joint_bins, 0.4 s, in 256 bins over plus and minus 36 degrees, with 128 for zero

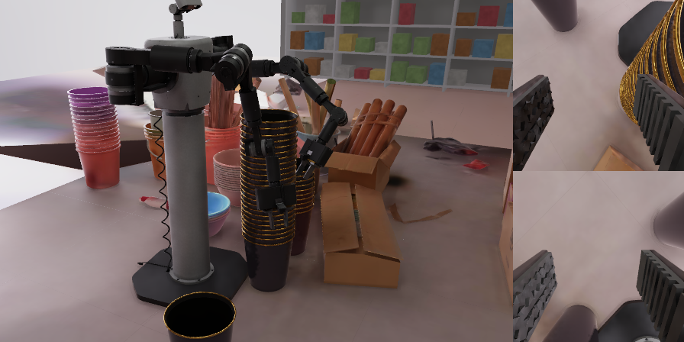R joints -2 94 104 81 82 -26 -31, 519 -266 511, 19 -20 -96, -76 -65 -2, 47. L joints -6 100 72 -41 -14 -72 -56, 532 5 611, -38 -43 -82, -75 67 0, 47. Camera 953 -1671 1252, -33 88 -34, 94 35 0

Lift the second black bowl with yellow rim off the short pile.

152 137 138 136 87 122 79 152 128 128 128 128 128 128 128 153
